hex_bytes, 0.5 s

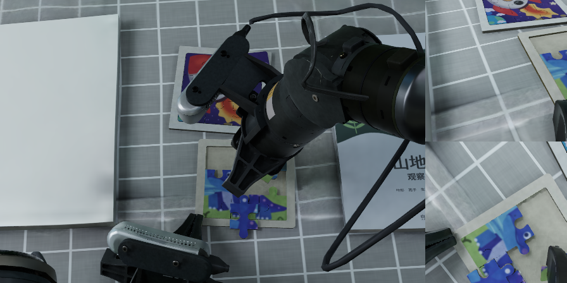R 29 666 308, -25 95 16, 56 0 83, 6. L -30 698 235, 23 42 88, 96 1 -26, 0. Camera 711, -1 90 43, 100 2 0

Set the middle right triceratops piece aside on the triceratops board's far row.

8958708416DF7FBC0BFA7800800800800800800FFF
